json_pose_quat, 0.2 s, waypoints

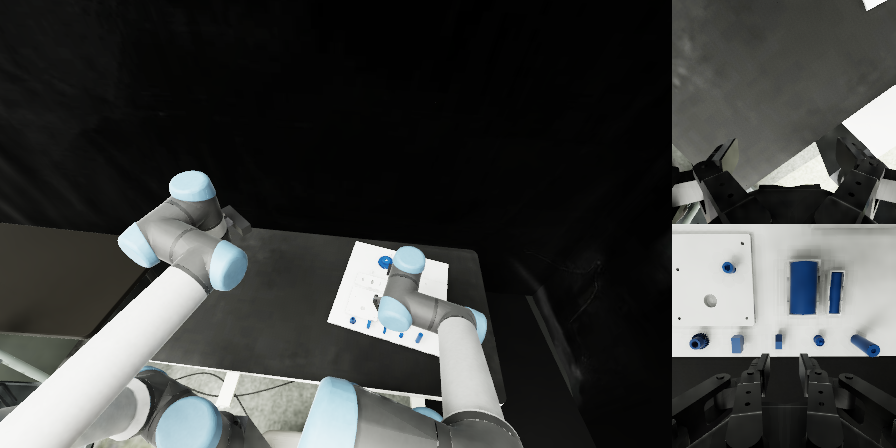R 328 -222 108, 0 0 -100, -27 -96 0, 27. L 336 247 307, 3 0 -100, -68 -74 -2, 85. Camera -127 -43 964, 70 1 -71, 3 -100 3
{"right": {"position": [0.328, -0.222, 0.108], "rotation": [0.002, 0.991, -0.135, -0.001], "gripper": 0.027}, "left": {"position": [0.336, 0.247, 0.307], "rotation": [0.006, -0.932, 0.363, -0.012], "gripper": 0.085}}

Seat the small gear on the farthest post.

{"right": {"position": [0.348, -0.147, 0.097], "rotation": [0.003, 0.991, -0.134, 0.000]}, "left": {"position": [0.335, 0.247, 0.307]}}
